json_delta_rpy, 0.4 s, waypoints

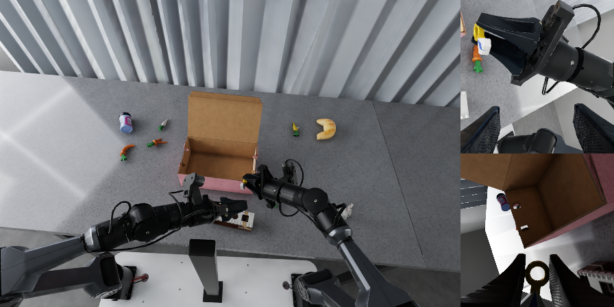R 259 -94 163, 53 70 -48, -40 -29 -87, 20. L 150 -50 227, 36 -85 -38, -28 -49 83, 63. Camera -100 -31 834, 56 -1 -83, 3 -100 3

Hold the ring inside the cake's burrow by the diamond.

{"right": {"position": {"x": 0.0, "y": 2.9, "z": 0.1}, "rotation": {"roll": 1.5, "pitch": 0.9, "yaw": 0.0}, "grip": 0.00}, "left": {"position": {"x": 16.4, "y": -7.3, "z": 14.2}, "rotation": {"roll": -4.4, "pitch": -3.6, "yaw": 3.2}, "grip": 0.64}}
